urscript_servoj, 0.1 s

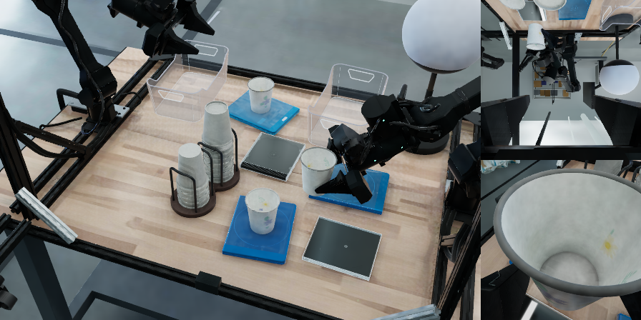R joints 27 66 28 5 1 2, -156 -159 145, -37 76 -53, 90 43 -1, 61. L joints -19 58 63 -26 -18 -6, -60 131 359, 0 -94 -34, 100 0 1, 79. Camera -977 -293 917, 70 26 -66, 34 -94 0
servoj([0.4721, 1.1506, 0.4918, 0.0844, 0.0162, 0.0309]) # right
rq_move(60) # right
servoj([-0.3283, 1.0093, 1.1031, -0.4583, -0.3069, -0.1117]) # left
rq_move(3) # left

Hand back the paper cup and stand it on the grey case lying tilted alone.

servoj([0.5507, 1.0875, 0.3839, 0.1294, 0.0180, 0.0332]) # right
rq_move(68) # right
rq_move(0) # left
